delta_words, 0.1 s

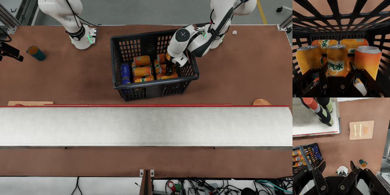R -554 509 343, 4 99 12, -100 3 7, 89. L 125 912 519, -12 99 3, 9 4 -100, 77. Camera 1019, -1 95 32, 100 1 0

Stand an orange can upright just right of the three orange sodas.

L down 2 away 1 tipnear 1 cw 1 close 1
